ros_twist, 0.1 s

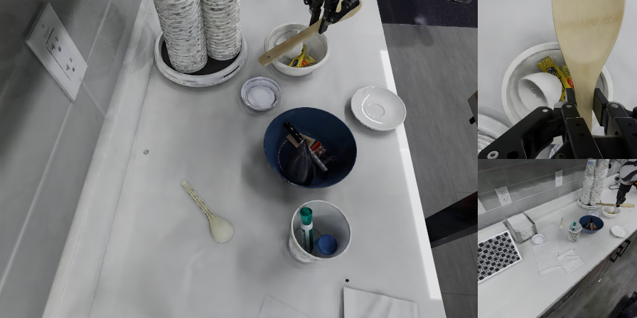R 605 -267 114, 0 0 -100, -68 73 0, 23. Camera 748 307 573, 3 -45 -89, -100 -5 0

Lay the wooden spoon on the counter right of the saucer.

twist: {linear: {x: -0.019, y: -0.057, z: -0.001}, angular: {x: -0.01, y: 0.02, z: -0.25}}
gripper: {position: 0.000}
